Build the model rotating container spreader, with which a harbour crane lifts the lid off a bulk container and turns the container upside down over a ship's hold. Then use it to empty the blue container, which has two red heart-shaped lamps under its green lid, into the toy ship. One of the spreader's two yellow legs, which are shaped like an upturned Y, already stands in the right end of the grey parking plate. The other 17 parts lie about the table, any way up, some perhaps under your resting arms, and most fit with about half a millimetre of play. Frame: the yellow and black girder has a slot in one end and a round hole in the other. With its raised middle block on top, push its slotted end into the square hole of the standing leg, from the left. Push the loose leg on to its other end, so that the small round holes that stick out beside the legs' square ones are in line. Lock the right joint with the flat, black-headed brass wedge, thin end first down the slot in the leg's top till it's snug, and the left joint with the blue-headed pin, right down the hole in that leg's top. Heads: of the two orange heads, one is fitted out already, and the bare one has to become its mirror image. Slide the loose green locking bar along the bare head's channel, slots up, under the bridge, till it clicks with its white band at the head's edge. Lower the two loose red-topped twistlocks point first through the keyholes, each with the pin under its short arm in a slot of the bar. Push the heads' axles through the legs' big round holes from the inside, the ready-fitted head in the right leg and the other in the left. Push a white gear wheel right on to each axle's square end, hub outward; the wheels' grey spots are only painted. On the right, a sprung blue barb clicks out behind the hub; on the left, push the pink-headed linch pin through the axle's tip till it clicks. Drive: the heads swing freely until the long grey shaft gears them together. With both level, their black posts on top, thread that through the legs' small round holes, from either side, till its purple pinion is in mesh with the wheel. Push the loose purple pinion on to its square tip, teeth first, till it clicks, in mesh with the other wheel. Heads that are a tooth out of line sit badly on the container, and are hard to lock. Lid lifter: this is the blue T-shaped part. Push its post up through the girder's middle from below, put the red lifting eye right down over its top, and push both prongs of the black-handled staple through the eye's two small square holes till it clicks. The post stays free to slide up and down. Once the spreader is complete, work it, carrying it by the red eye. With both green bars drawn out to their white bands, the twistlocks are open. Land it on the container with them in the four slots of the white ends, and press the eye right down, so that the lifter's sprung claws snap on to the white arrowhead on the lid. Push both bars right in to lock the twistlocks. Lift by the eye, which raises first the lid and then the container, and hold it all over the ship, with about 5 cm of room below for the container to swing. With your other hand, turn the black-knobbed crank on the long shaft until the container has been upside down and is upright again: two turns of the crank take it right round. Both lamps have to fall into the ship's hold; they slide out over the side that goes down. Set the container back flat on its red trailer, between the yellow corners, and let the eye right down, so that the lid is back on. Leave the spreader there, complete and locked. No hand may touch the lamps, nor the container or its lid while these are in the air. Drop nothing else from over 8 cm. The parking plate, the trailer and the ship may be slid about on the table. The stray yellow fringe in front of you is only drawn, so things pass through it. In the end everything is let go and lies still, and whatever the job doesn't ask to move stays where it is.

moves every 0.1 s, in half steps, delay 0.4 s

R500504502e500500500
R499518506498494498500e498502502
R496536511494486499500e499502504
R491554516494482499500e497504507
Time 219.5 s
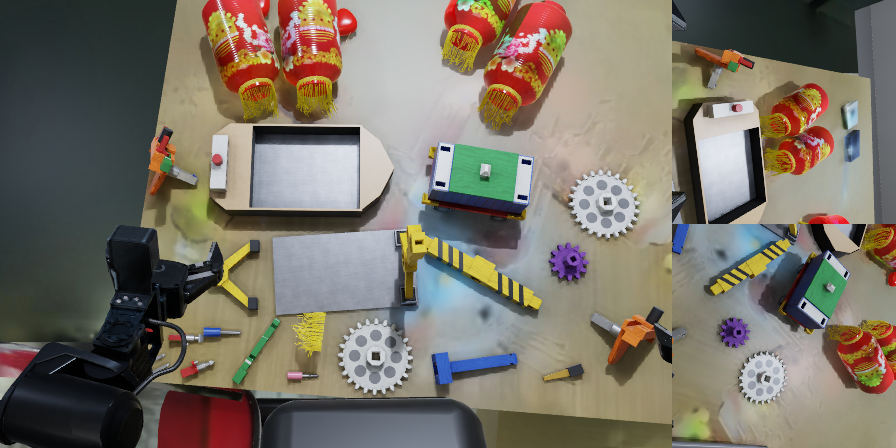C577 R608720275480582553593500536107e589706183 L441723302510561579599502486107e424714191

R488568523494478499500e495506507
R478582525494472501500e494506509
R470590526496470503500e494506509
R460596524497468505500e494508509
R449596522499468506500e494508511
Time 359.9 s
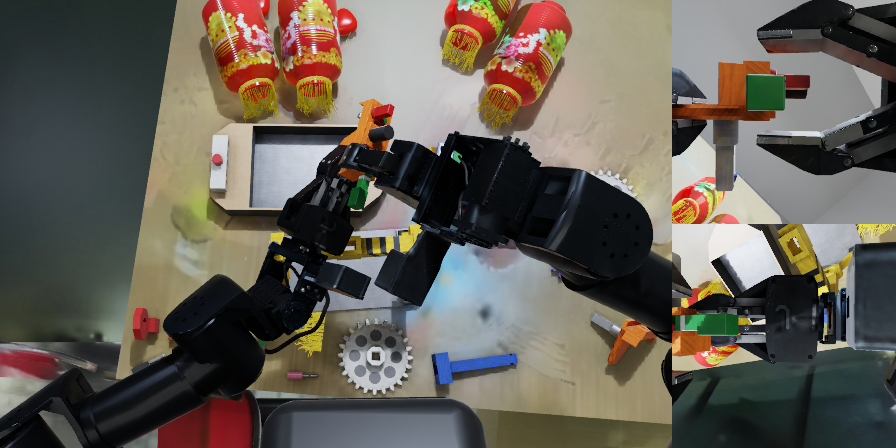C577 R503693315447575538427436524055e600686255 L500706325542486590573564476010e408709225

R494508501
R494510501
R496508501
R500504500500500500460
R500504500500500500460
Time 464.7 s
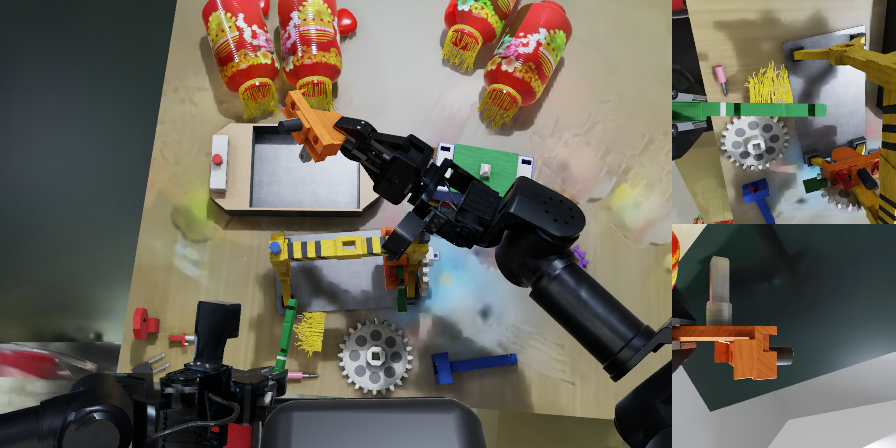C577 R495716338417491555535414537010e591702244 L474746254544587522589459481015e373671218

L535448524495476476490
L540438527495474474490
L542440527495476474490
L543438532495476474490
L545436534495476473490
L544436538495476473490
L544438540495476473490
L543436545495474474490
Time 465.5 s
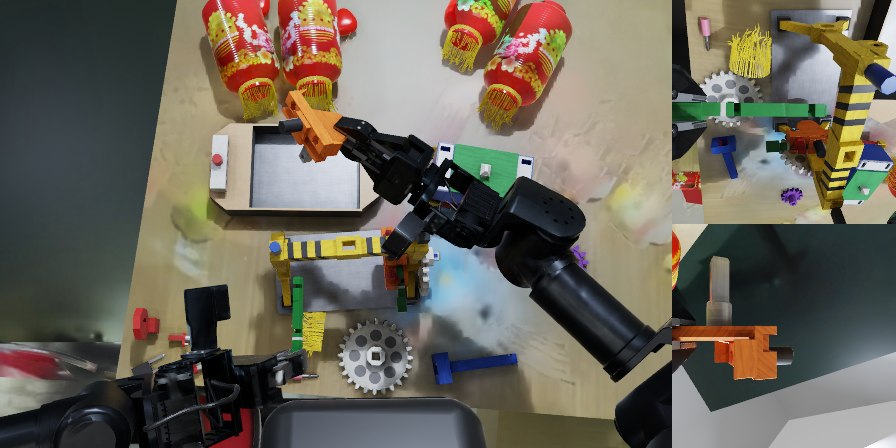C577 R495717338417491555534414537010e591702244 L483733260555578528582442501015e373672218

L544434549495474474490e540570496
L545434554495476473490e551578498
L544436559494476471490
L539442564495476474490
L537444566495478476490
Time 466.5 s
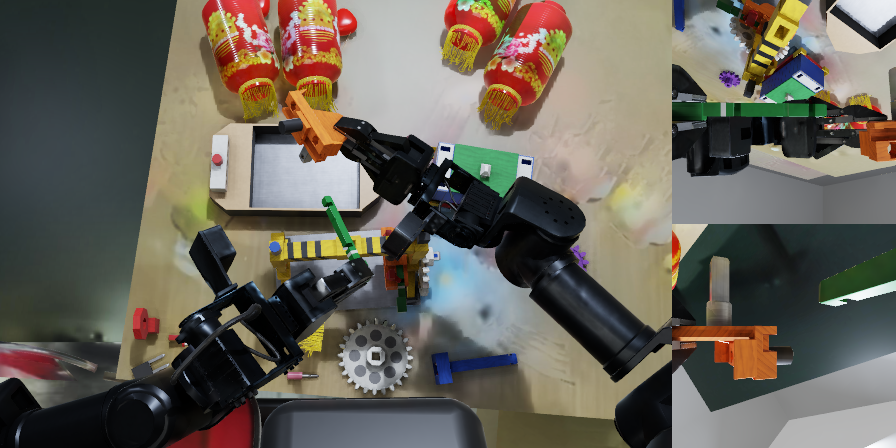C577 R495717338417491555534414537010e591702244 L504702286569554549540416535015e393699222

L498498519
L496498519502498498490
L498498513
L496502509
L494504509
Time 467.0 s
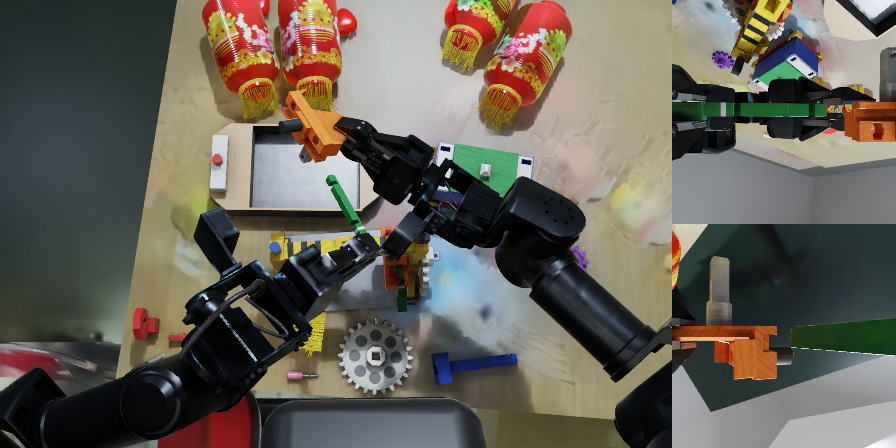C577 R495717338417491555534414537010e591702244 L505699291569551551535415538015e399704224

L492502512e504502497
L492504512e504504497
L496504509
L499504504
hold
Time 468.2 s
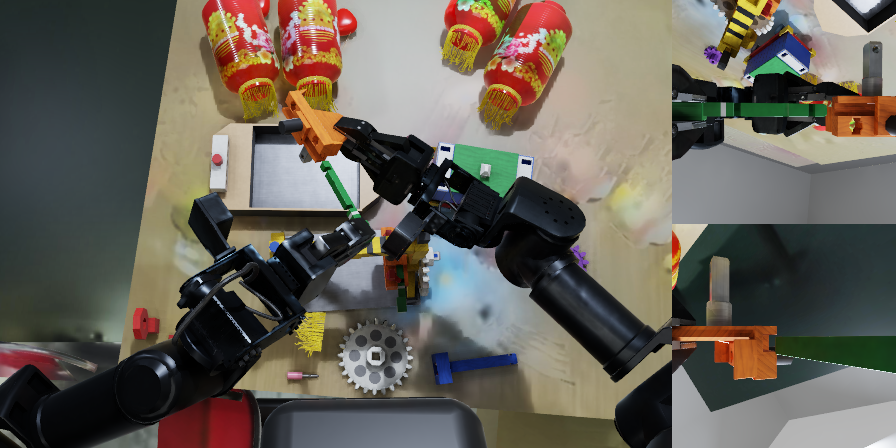C577 R495717338417491555534414537010e591702244 L504699296569550552534414538015e399704225

L495502507
L494502509
L494502509
L493502507
L495502507
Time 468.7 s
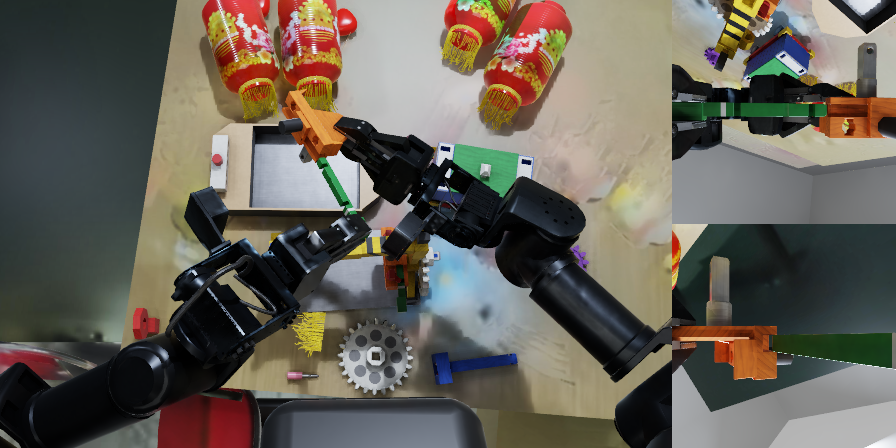C577 R495717338417491555534414537010e591702244 L502699297570551551534414538015e397702225

L495502507
L497500505
hold
hold
hold
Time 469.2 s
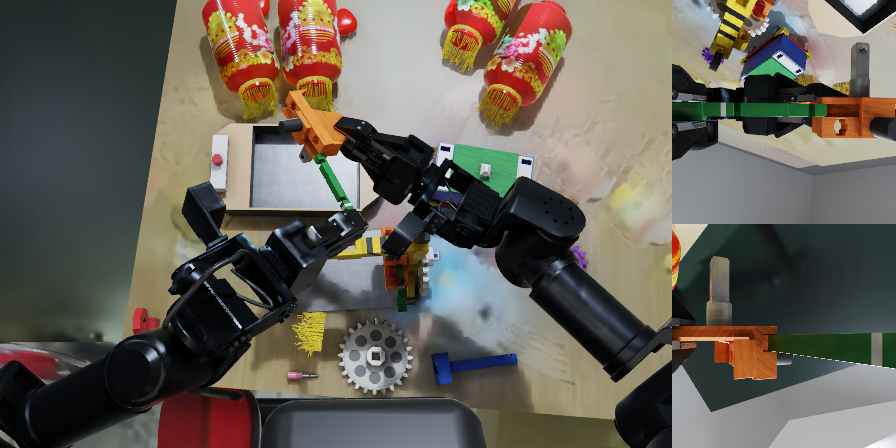C577 R495717338417491556534414537010e591702244 L502700299570551551534414538015e397702225

L496502503
L494504503502500500490
L496504509
L494506513
L495506517
L495506517
L497506517
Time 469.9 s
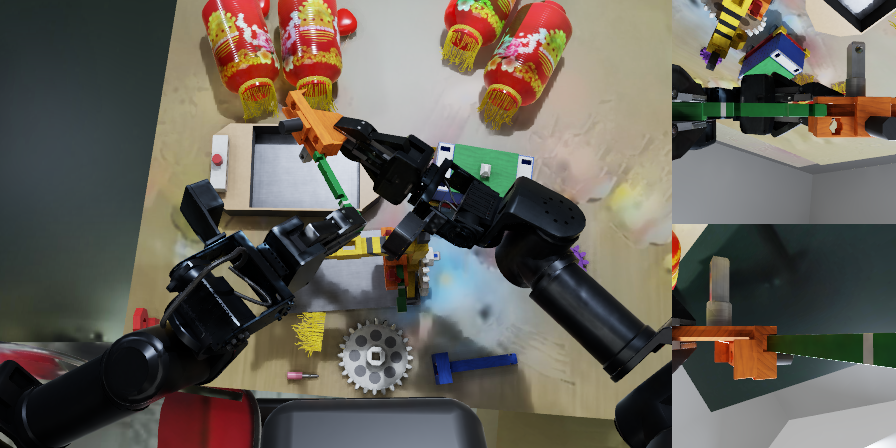C577 R495717338417491556534414537010e591702244 L501700300570550551534414538015e396701226

L497506517
L497506515500498502490
L495504515
L496504513500496500490
L496504513
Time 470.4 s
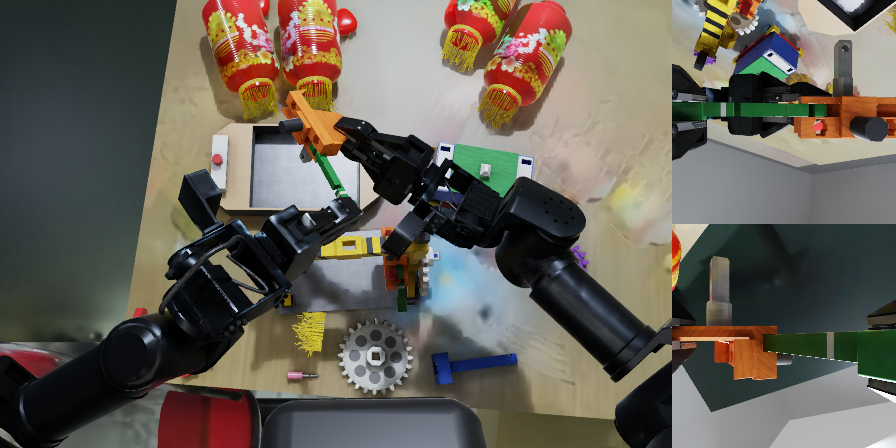C577 R495717338417491556534414537010e591702244 L500701304570550551534414538015e396701227

L498502509502498500490
L500504508502496502490
L498504509503494504490
L500504508
L498504511500496502490
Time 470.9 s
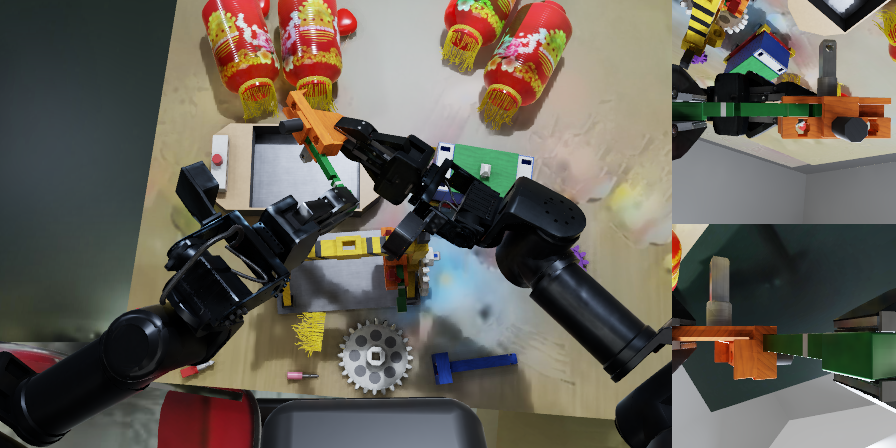C577 R495717338417491556534414537010e591702244 L499702307568550553534414538015e396701228

L498504509
hold
hold
hold
hold
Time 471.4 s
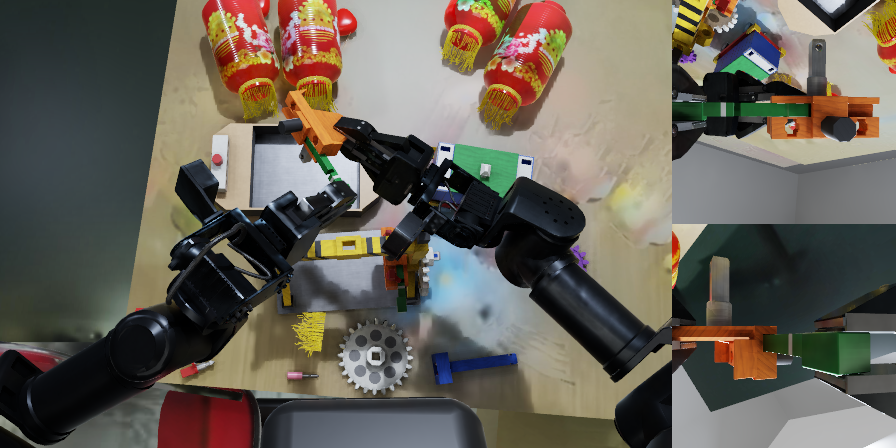C577 R495716338417491555535414537010e591702244 L498703309565551556534414538015e398702228

L499502504500498500490
L496502511
L493504516
L489504518
L487502519
L487502519
L489502516
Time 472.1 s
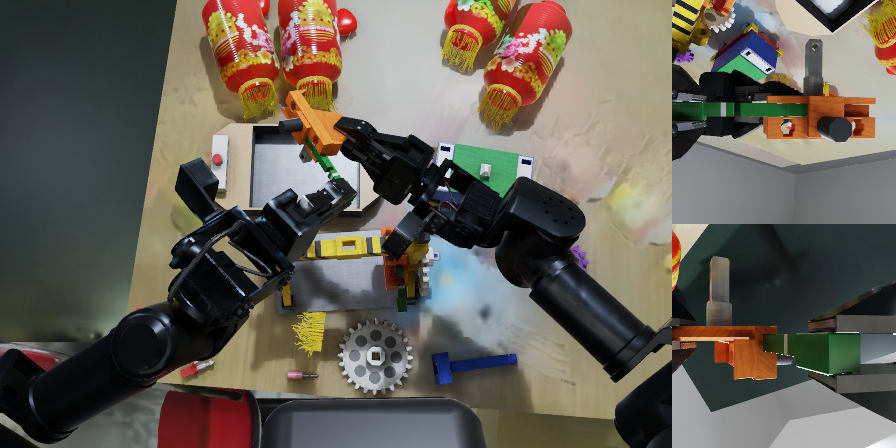C577 R495717338417491556534414537010e591702244 L498704310565551557534414538015e398702229

L491502514
L494502509
L494502509
L492502512
L494502509
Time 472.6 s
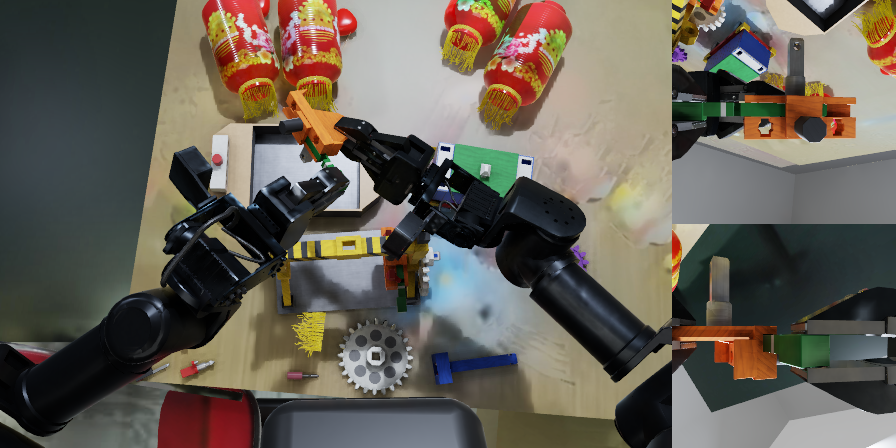C577 R495717338417491556534414538010e591702244 L496704314565551557534414538015e397701230

L493500507
L493500507
L495500505
hold
hold
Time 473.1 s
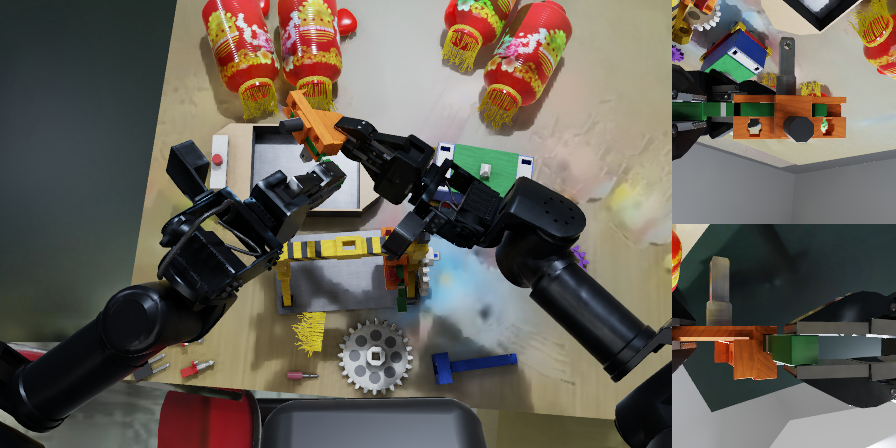C577 R495717338417491556534414537010e591702244 L495705316565551557534414538015e397700231

hold
L500500500500500500516
L500500500500500500516
L500500500500500500513
hold
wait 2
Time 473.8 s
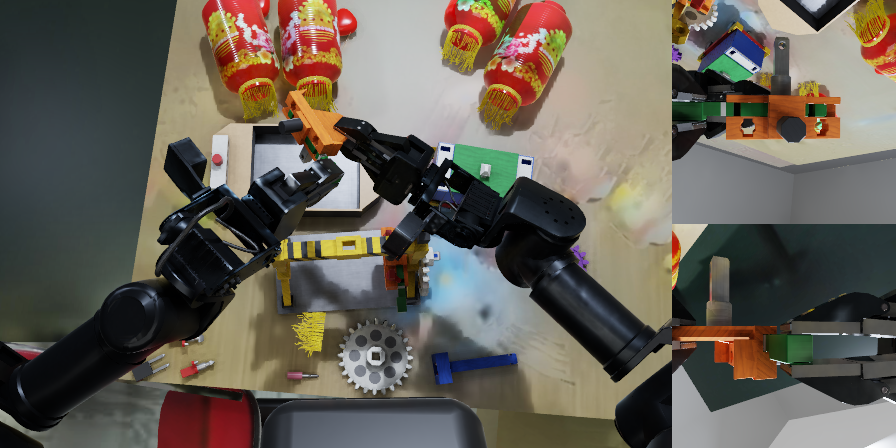C577 R495717338417491555534414537010e591702244 L494705317565551557534414538015e396700231

hold
L493494493
L485490487
L475482476
L468478472
L465474468
L465474468
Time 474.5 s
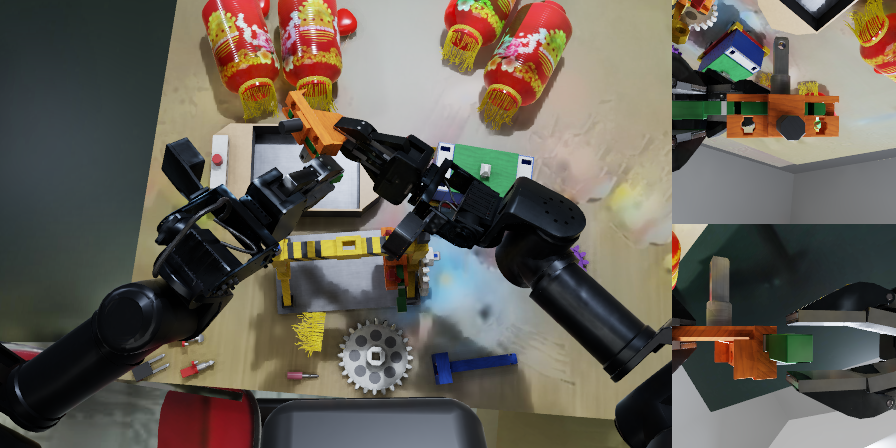C577 R495717338417491555534414537010e591702244 L493704316565551557534414538029e395699230

L480486479
L493498493
hold
hold
hold
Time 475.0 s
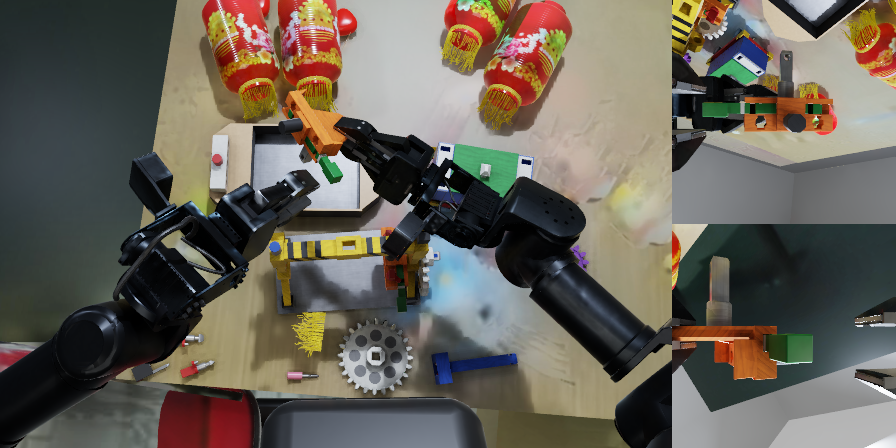C577 R495717338417491555534414537010e591702244 L486698310565551557534414538029e388694225

L489514488494494501500
L477528478488488500500
L467544466482486501500
L462552461478484502500
L464550460478484502500
L464550460480484502500
L462552461480482502500e498496447
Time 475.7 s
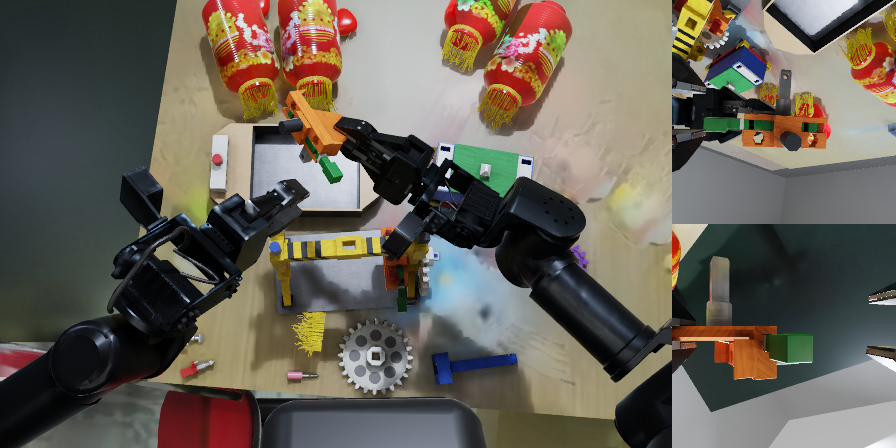C577 R495717338417491555534414537010e591702244 L482701307561554558532416544029e386692220

L464550460480484502500e500500449
L464550460478484500500
L460552461478482502500
L464550460478484502500
L463548458478484502500
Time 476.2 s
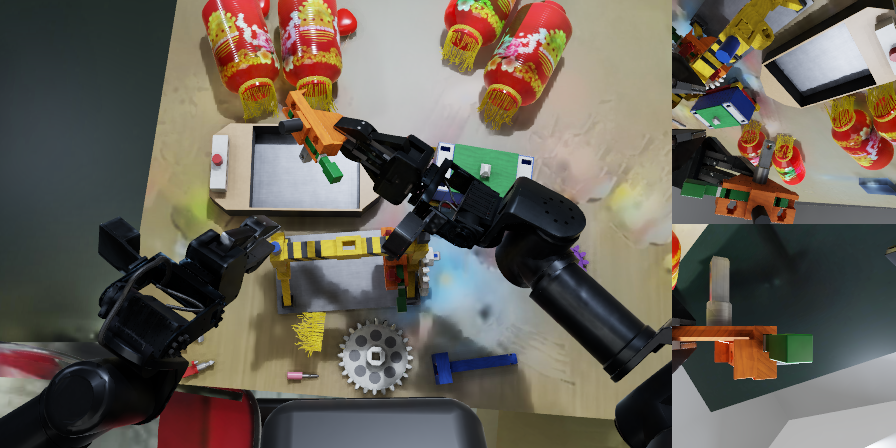C577 R495717338417491555534414537010e591702244 L473712299552564556526425561029e383690210

L461550459478482502500e507498452
L464550460480484502500e513502453
L464550462480484500500
L458552461478482502500
L462548461478482502500
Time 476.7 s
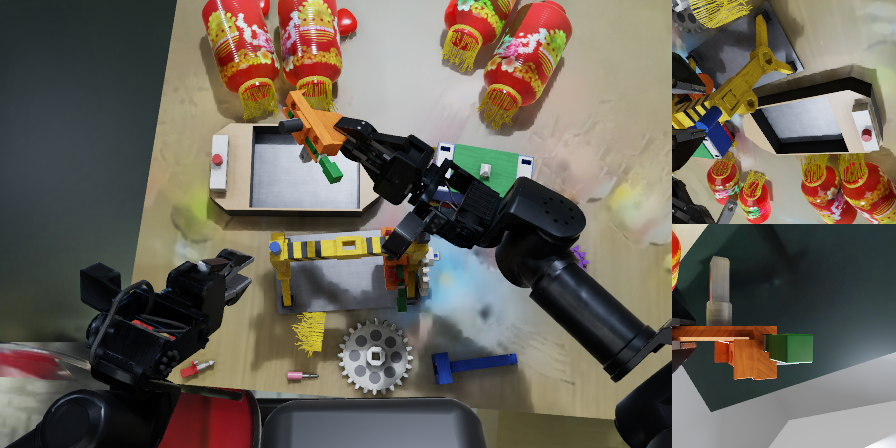C577 R495717338417491555534414537010e591702244 L463725289542575550515439578029e383688199

L464548460480482502500
L462550461478482502500e518502458
L462550461478484500500e521504459
L462548463480482500500
L460550461480482502500
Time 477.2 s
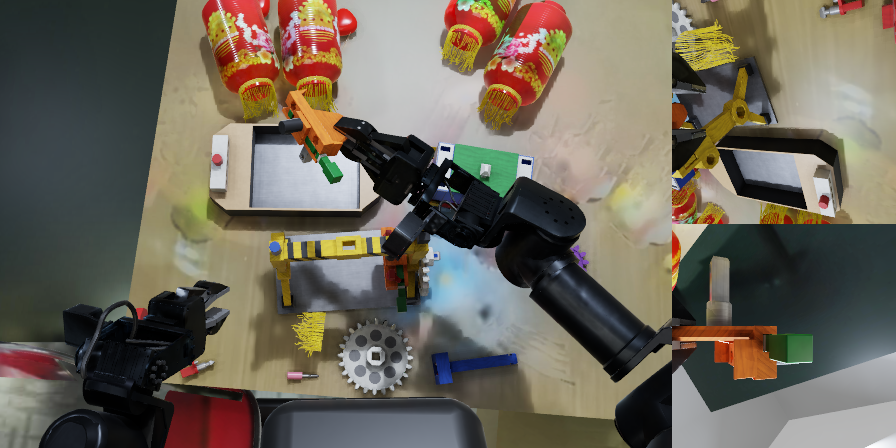C577 R495717338417491555534414537010e591702244 L453737280534584542503454589029e384687190

L464548462480482502500
L462548463480482502500
L462550461478482502500
L462548461478482502500
L465544464482484501500e518508478
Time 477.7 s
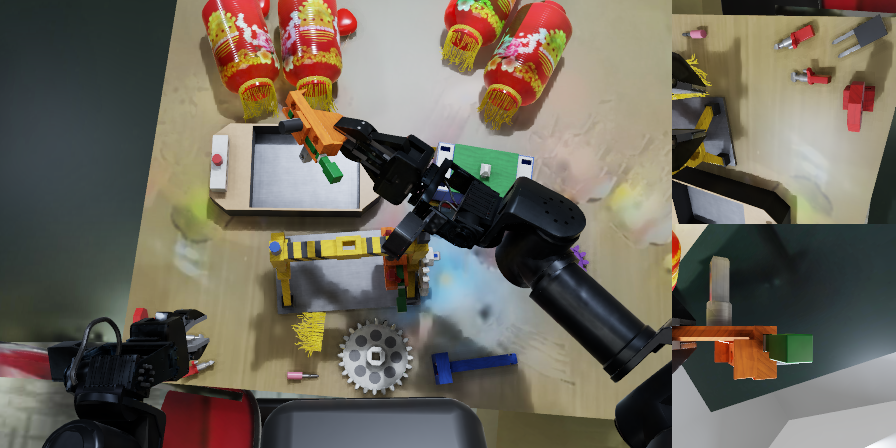C577 R495717338417491555534414537010e591702244 L444749270528591531489471595029e388687182

L470540469484486501500e519508480
L474534472486488501500
L480526479488490500500
L482520483490492500500
L487516486492494500500
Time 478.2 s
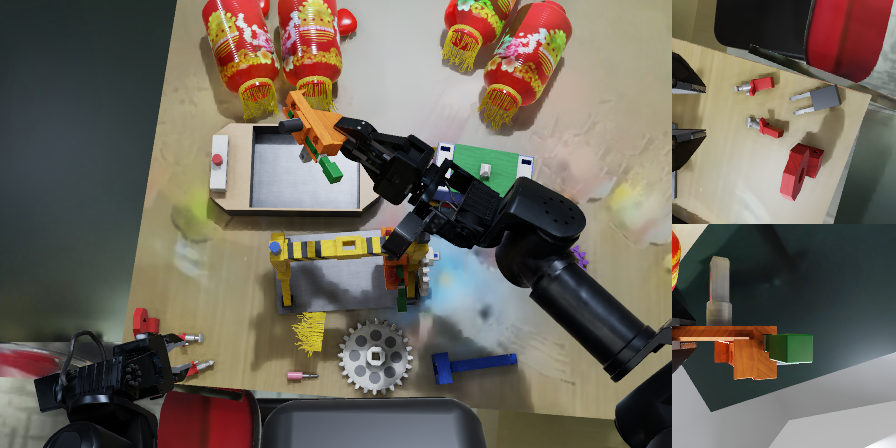C577 R495717338417491555534414537010e591702244 L435761261522596519475487596029e391687178

L488514490494494501500
L490512492496494501500
L495510493
L495508493496496499500
L495508493
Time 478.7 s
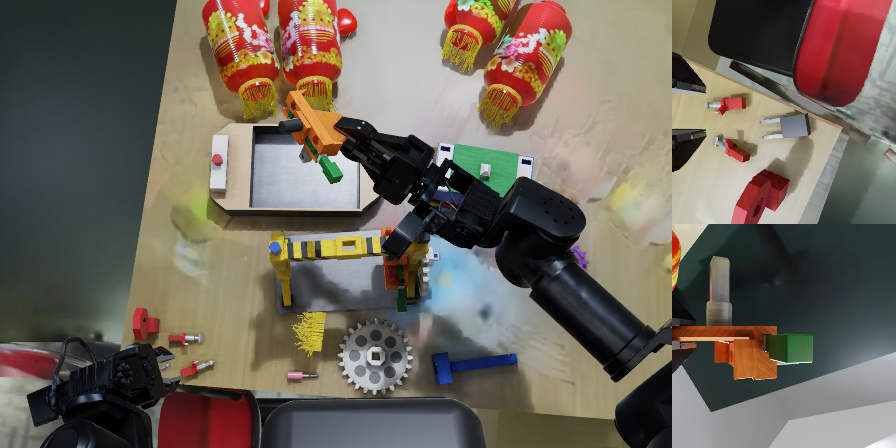C577 R495717338417491555534414537010e591702244 L430767257521597512468495595029e392688176

L495508495496498501500
L495508495496498501500
L499504496
hold
hold
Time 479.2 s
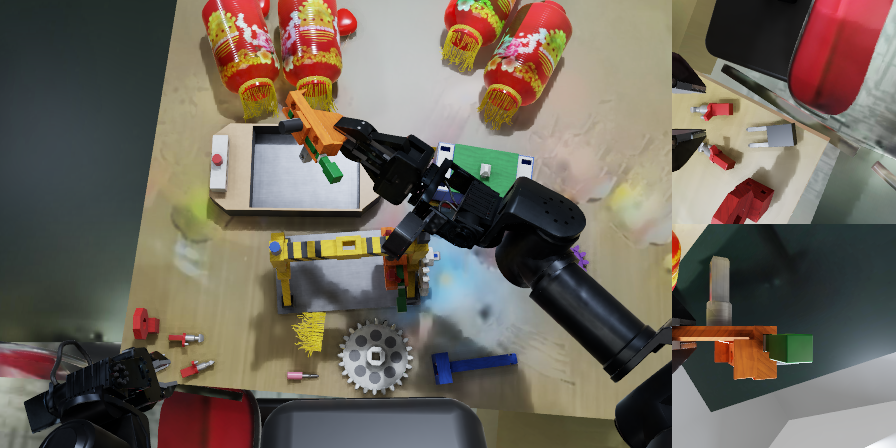C577 R495717338417491555534414537010e591702244 L428769255520597509465498594029e393688176

hold
L504518501
L507534505
L509542504
L511542506498500500500
L509540504
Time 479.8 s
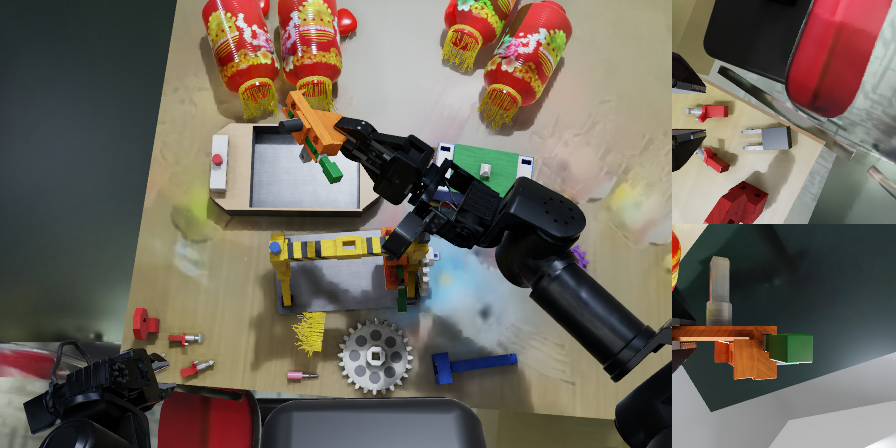C577 R495717338417491555534414537010e591702244 L428770255520598508465500594029e393689176

L509536504
L509534502
L509532502
L507524503
L505514503
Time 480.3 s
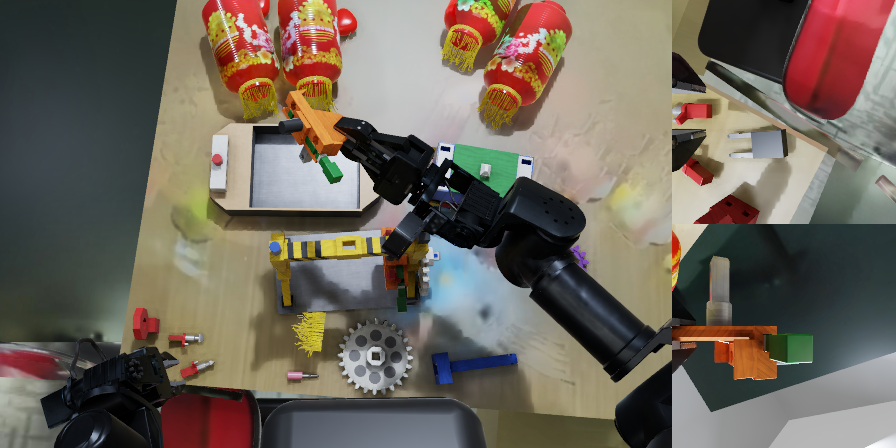C577 R495717338417491555534414537010e591702244 L429780255520598507465500594029e395693179

L503510504
L503510504
L502508502500500500471
L502502500500502500471
L500500500502502500482
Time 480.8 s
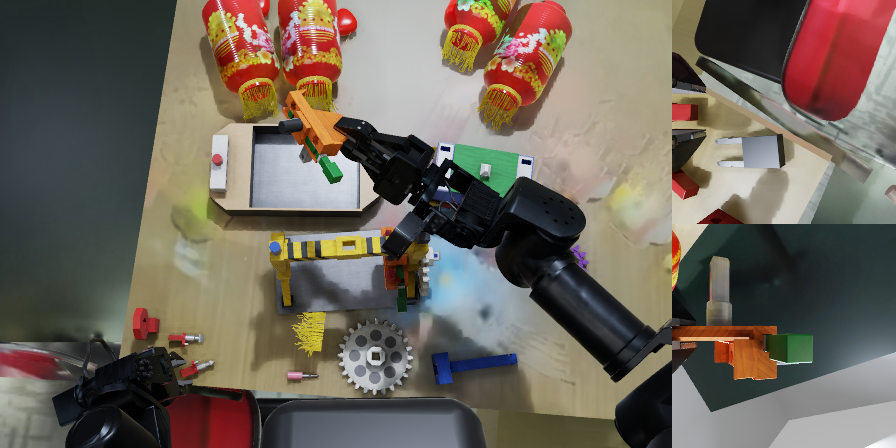C577 R495717338417491555534414537010e591702244 L431785256520598507465501594029e397696181

L500500500502500500487e509504494
L500500500500500500487e509504494
L502502500500500500487
L500492500
L500480500
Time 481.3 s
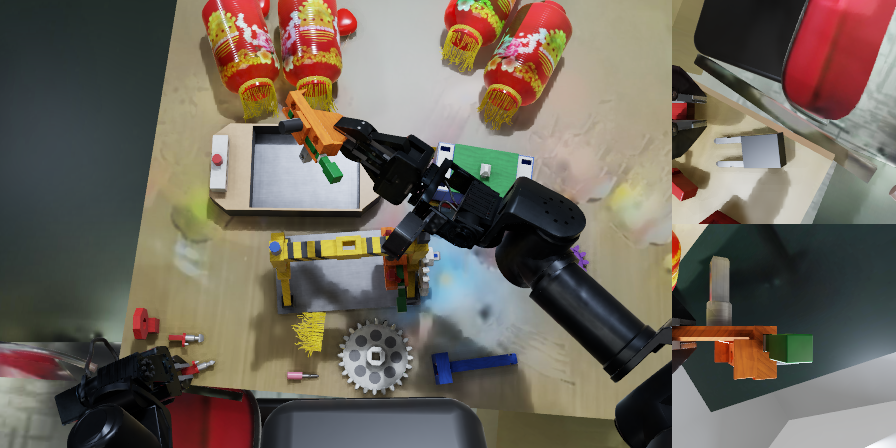C577 R495717338417491555534414537010e591702244 L431786256520598507465500594013e398696181

L498464500
L496456501
L498450500
L498450500
L498470500
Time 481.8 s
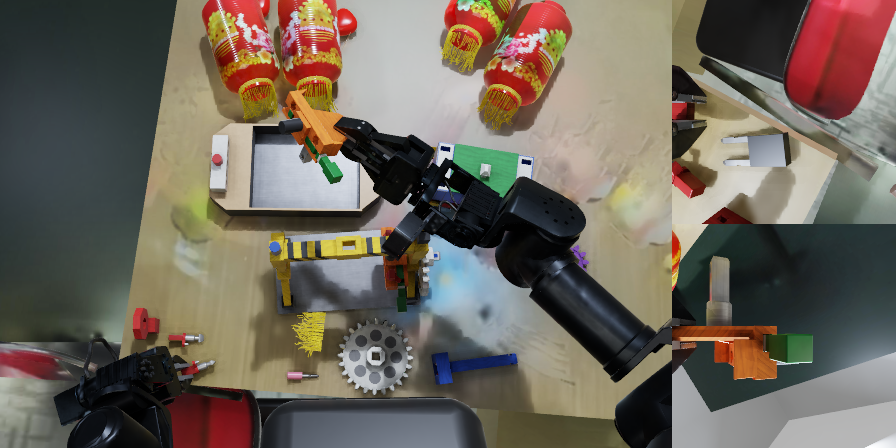C577 R495717338417491555534414537010e591702244 L431784256520598507465500594013e398696180

L498490500
hold
hold
hold
R500490500
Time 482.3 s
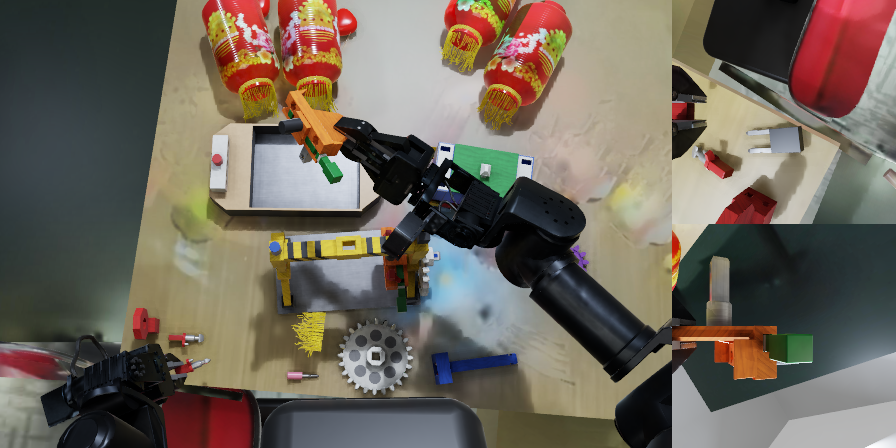C577 R495717338417491555534414537010e591702244 L431774256520598508465500594013e396693179

R500478498498500502491
R501468496
R504472497
R505474493495502505491
R504474491492502510491
R503474485492502510491
R504474487491502508491
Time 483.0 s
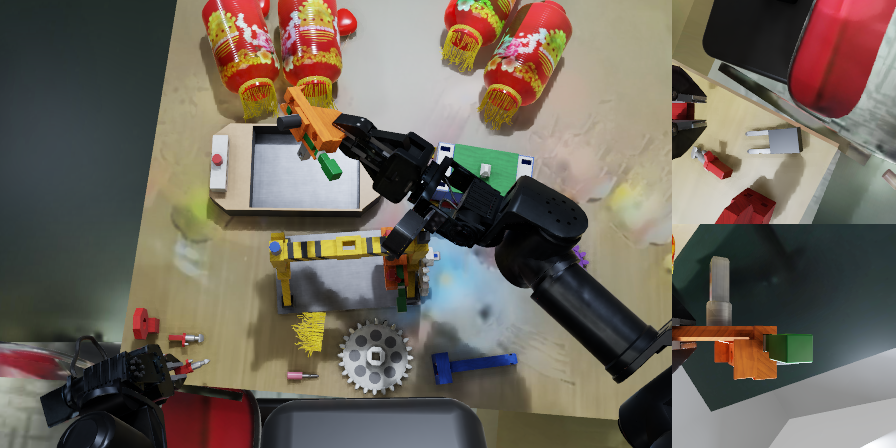C577 R495712338417491556535415538010e592701243 L431774256520598507465500594013e396693178

R503472485489502508491
R504480489493502507491
R504480487493502507491
R506478487490504510491
R505474483488504512491
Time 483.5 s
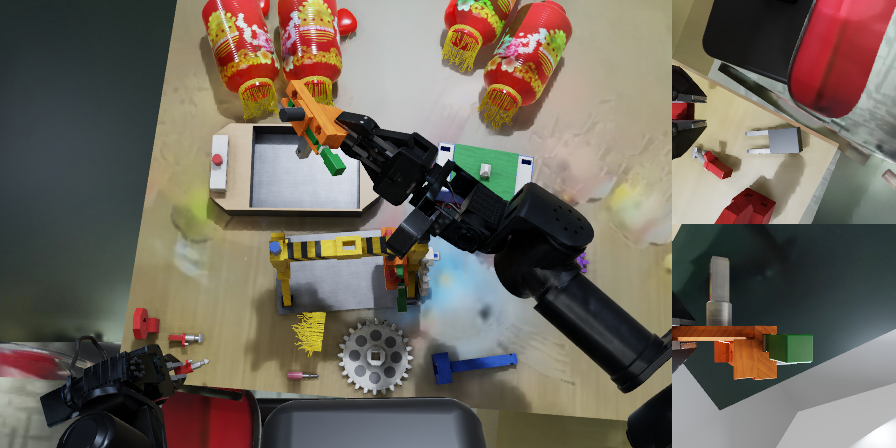C577 R496706335419489558542421544010e594702240 L431774256520598507465500594013e396693178

R504476481488502512491
R504478479487504515491
R506480478483504516491
R505482475483504518491
R507484474483504518491
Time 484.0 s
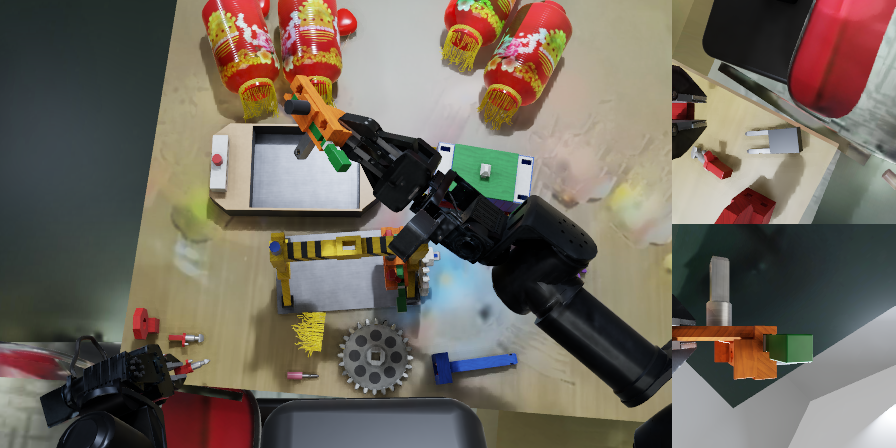C577 R496700332422487562551429549010e596702235 L431774256520598507465500594014e396693178

R505486473479506520491
R506490478485504515491
R503492475485504517491
R507494474479506520491
R504496477485504515491
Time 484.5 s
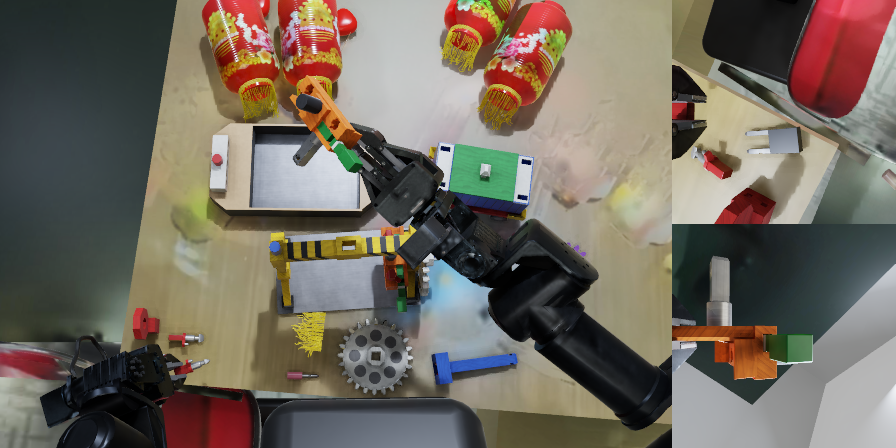C577 R498695327427485567563446556010e597704229 L431774256520598507465500594014e396693178

R504498477485504515491
R505502475479506520491
R502502477485504515491
R502506477487504515491
R506508476483506520491
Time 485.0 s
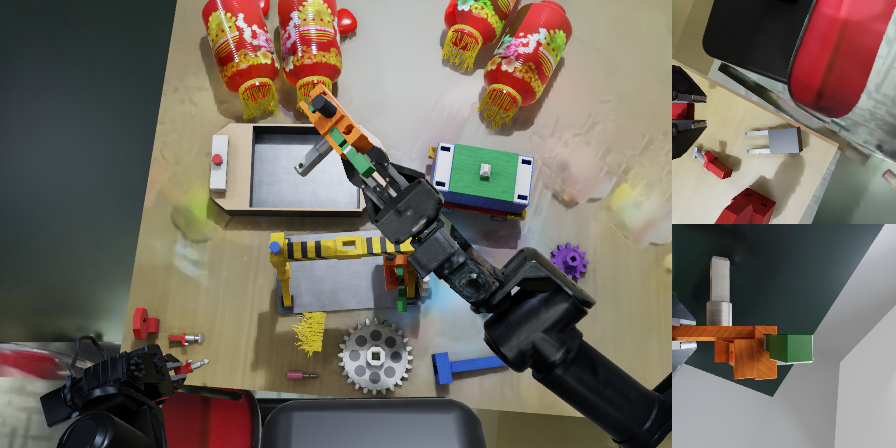C577 R499694322432485572571463560010e598705223 L431774256520598507465500594014e396693178

R504510477485504517491
R504514479486502513491
R504516481485504515491
R504520479485504515491
R501514484490502512491
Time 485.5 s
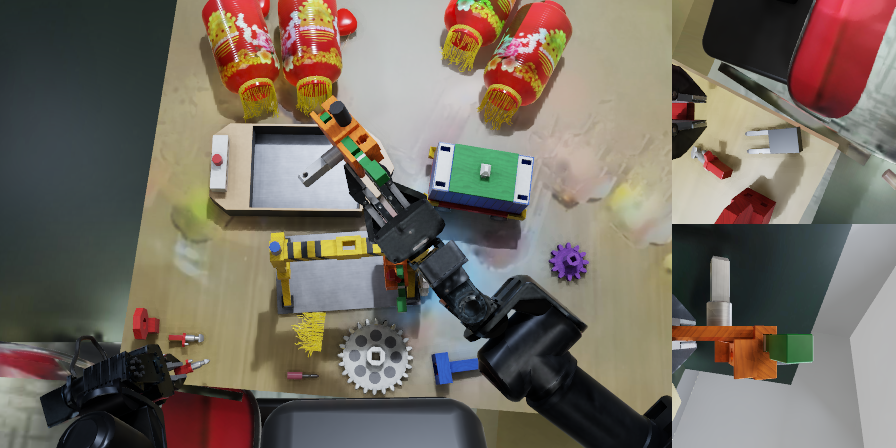C577 R500695317438487577578484560010e596707216 L431774256520598507465500594014e396693178

R502514489493502507491
R502518491493502507491
R502520491493502507491
R502520491493502507491
R500516490493502505491
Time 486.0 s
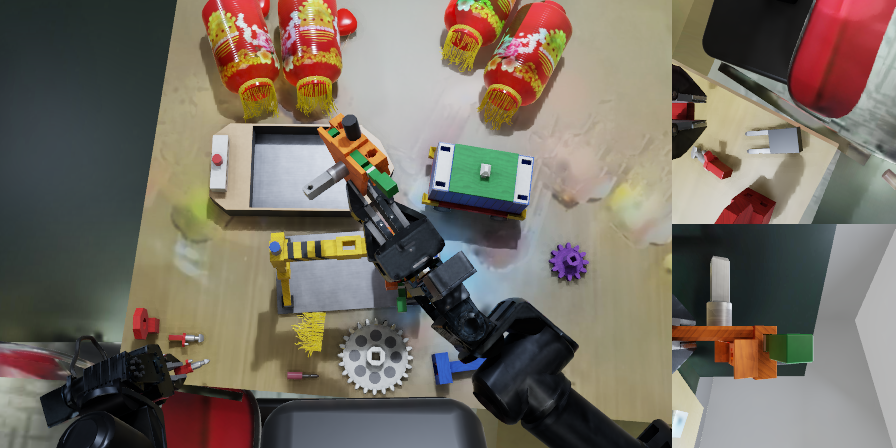C577 R500700313442489580581501559010e595708209 L431774256520598507465500594014e396693178

R500516490493502505491
R500512492495500505491
R499512494
R499510496
R499510496498500502491
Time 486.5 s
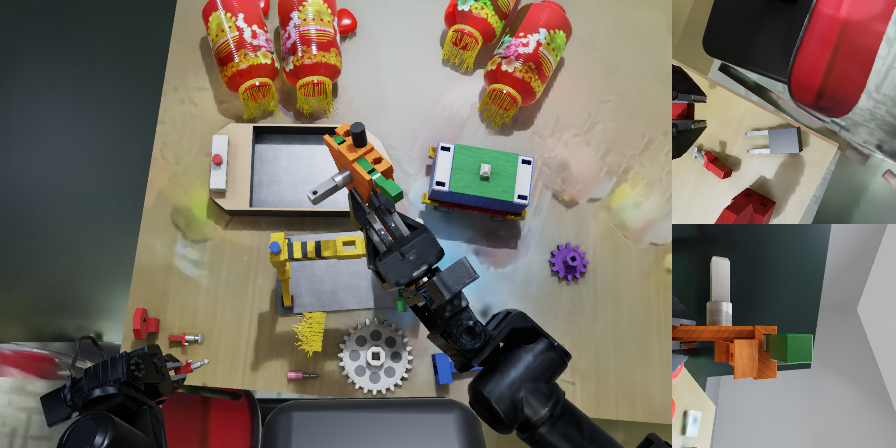C577 R501704311444491582582509557010e593709206 L431774256520598507465500594014e396693178

R499508496
R497508494
R499508496498500502491
R499508496
R499506496
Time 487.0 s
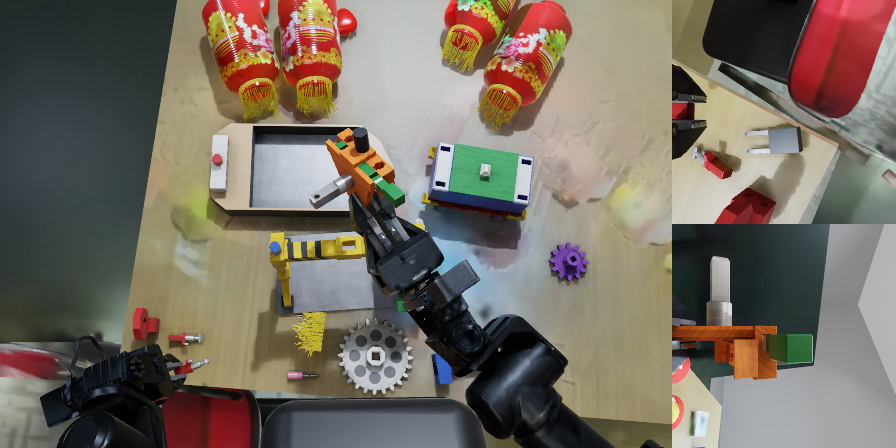C577 R502707310445491583582512556010e593709204 L431774256520598507465500594014e396693178

R497504496
R497506496498498502491
R497506496
R499506496
R499504496
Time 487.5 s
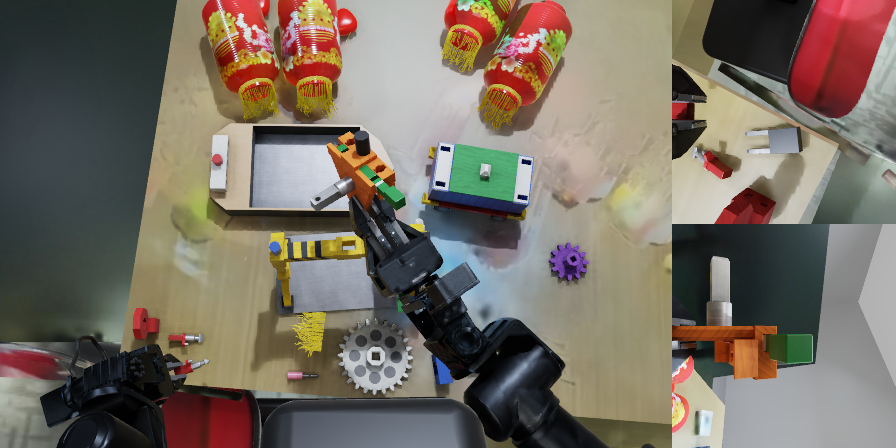C577 R502708310445492583582514555010e592709203 L431774256520598507465500594014e396693178

R499506496498500502491
R497506496
R497506496
R499504496
R499502496
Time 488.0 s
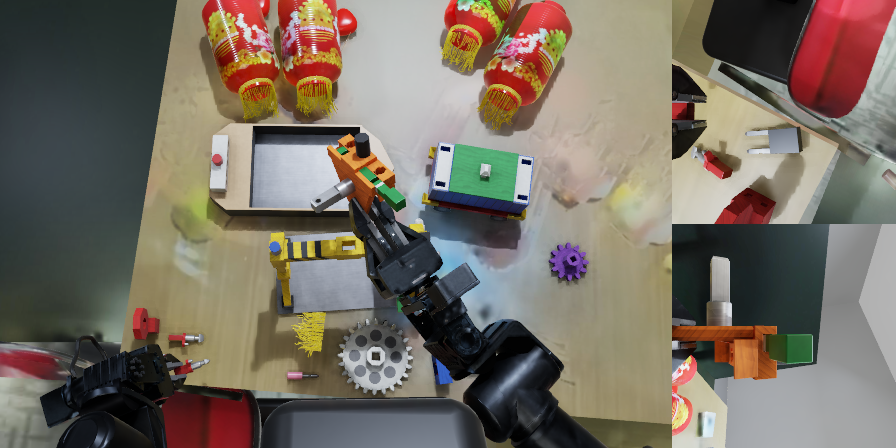C577 R502710310445492583582515555010e592709203 L431774256520598507465500594014e396693178

hold
hold
R497498496
hold
L502482512502502502490
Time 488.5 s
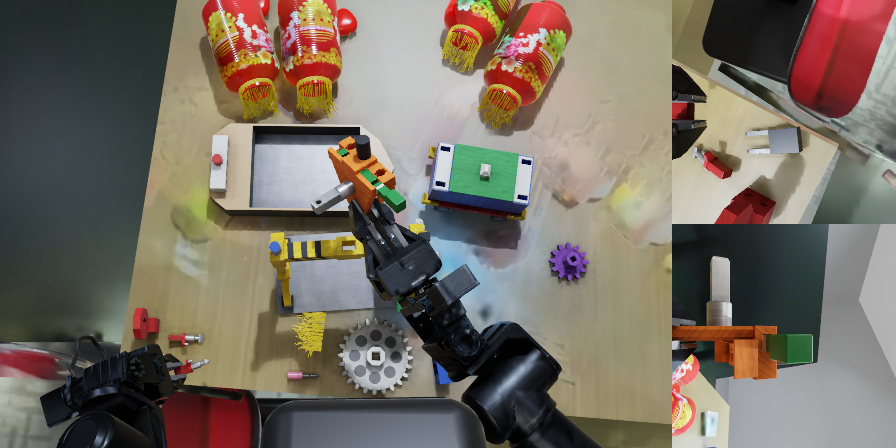C577 R502711309445492583582516555010e591710202 L431774256520598507465500594014e395693179

L505462524506504501490
L513444559518512501490
L516436584529516503490
L521432600533518504490
L525432599533520504490
L528434601533520504490e503522538
L529434598533520504490e508524539
L532434594533520502490
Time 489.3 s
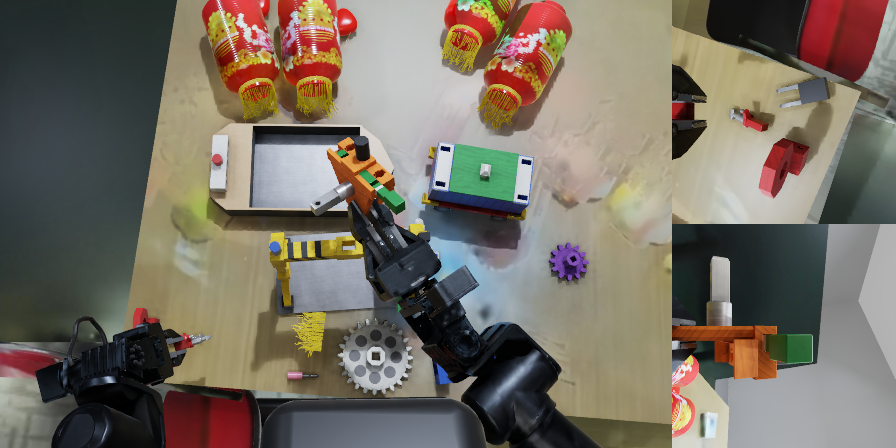C577 R501711309445492583582516555010e591710202 L433763268519596519473486595014e393693183

L532432594533520504490
L534430589534522506490
L538428588534522506490
L538428582534522506490e505514548
L542426578533522504490e509514545
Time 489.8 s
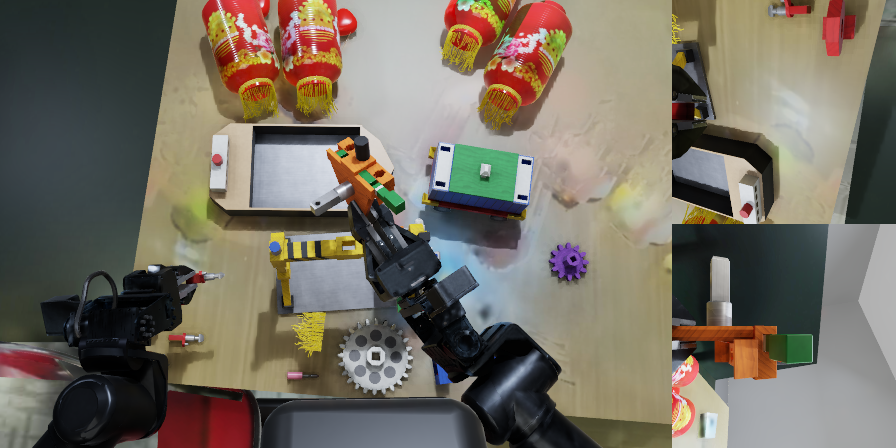C577 R501711309445492583582516555010e591710202 L440746292521588542491459591014e393697193

L542426571533522504490
L542424571534522506490
L545424565532522506490
L546424560532522506490
L547424554532524506490
